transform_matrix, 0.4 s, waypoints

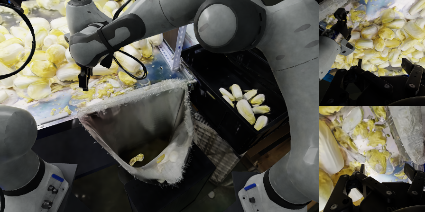R 404 295 82, -1 17 -99, -100 -4 1, 87. L 350 431 404, 47 1 -88, -2 100 0, 88. Camera -194 -10 710, 62 0 -79, 4 -100 2
right matrix: 0.036 -0.999 -0.014 0.404 -0.985 -0.038 0.170 0.295 -0.170 0.008 -0.985 0.082; gripper: 0.087
left matrix: -0.880 -0.021 0.475 0.350 -0.020 1.000 0.007 0.431 -0.475 -0.003 -0.880 0.404; gripper: 0.088

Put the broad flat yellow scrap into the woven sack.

right matrix: -0.065 -0.998 0.003 0.407 -0.992 0.065 0.105 0.302 -0.105 0.004 -0.994 0.009
